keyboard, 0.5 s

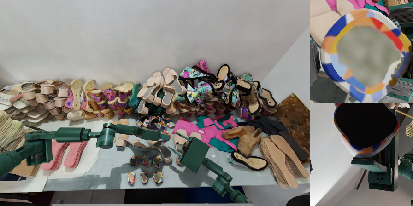R 104 651 277, -83 -18 52, -55 31 -77, 80. L 48 651 306, 85 52 10, 49 -69 -53, 67. Base. Camera 836, 0 77 64, 100 0 0

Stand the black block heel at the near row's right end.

R> d108 f2 w1 e14 x1 L> x5 B 0 0 0.1
